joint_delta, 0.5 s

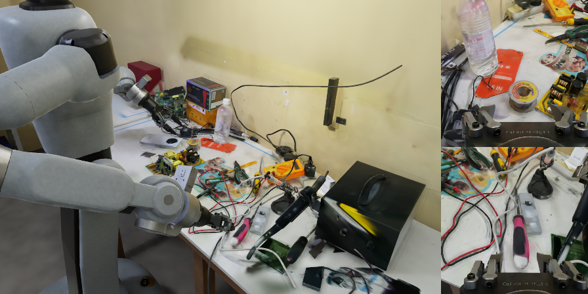R joints -150 61 75 126 23 -7 -26, 194 -426 85, 68 13 -72, 38 -91 20, 47. L joints 84 -54 -32 -117 -6 39 47, 409 141 82, 47 -60 -64, -79 -61 0, 79. Camera -217 -922 684, 54 68 -49, 78 -62 0

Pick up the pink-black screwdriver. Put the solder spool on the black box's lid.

R497496507494498497499494 L487504521505495502488499
